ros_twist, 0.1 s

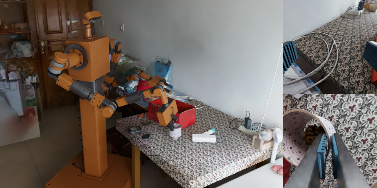R 635 -161 92, 23 18 -96, -19 -96 -22, 6. L 470 396 141, 93 1 -37, 1 -100 -2, 88. Camera 995 -1672 873, -33 88 -34, 94 35 0

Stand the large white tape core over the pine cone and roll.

right_twist: {linear: {x: 0.004, y: -0.002, z: -0.032}, angular: {x: 0.00, y: 0.00, z: 0.00}}
right_gripper: {position: 0.000}
left_twist: {linear: {x: 0.000, y: 0.000, z: 0.000}, angular: {x: 0.00, y: 0.00, z: 0.00}}
left_gripper: {position: 0.088}
